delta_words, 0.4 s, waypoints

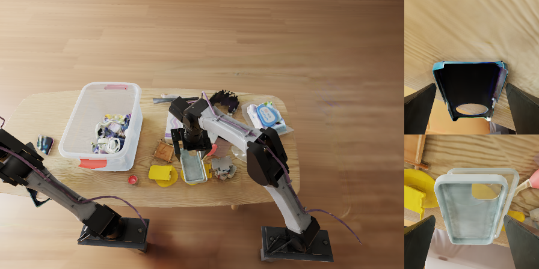R -45 796 406, -19 98 1, 96 18 22, 87. L -662 847 354, 1 100 0, 74 -1 67, 87. Camera 865, 0 84 54, 100 0 0

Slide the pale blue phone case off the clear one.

R down 6 tipright 1 open 1 L down 3 near 1 tipright 1
